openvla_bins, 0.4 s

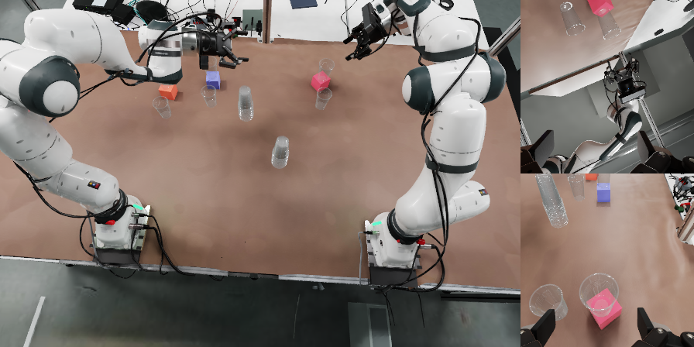R 359 -519 1202, -68 27 69, 2 -92 38, 89. L -41 -447 998, 97 -3 23, -3 -100 -3, 90. Camera 1124, 1 -39 -92

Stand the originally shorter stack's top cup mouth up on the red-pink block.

128 128 128 128 128 128 254 128 128 128 128 128 128 254
